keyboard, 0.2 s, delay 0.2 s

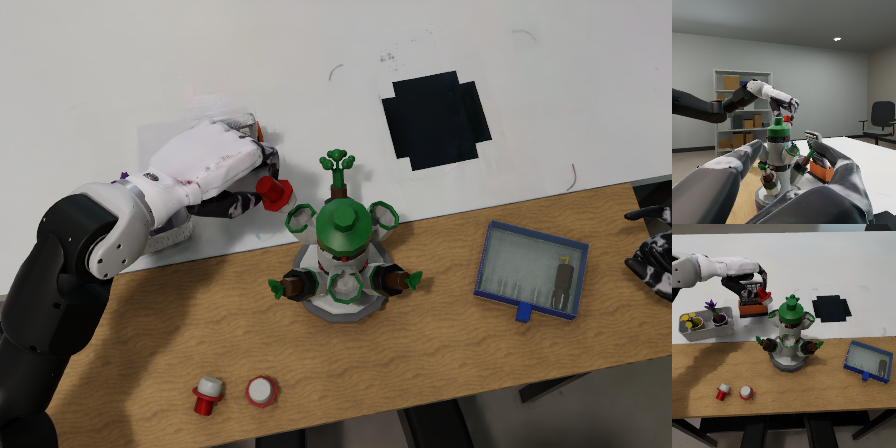R 316 755 259, -94 -30 14, 14 1 99, 45, tips 1 89 169, 0 150 180, -12 94 122, -29 102 125, -46 105 121. L -77 767 327, 41 91 1, 59 -28 76, 20, tips -2 108 157, -3 155 161, 11 110 106, 31 106 108, 49 108 108. Camera 1005, 0 94 35, 100 0 0

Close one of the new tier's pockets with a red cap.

R> z4 L> d2 f4 x20
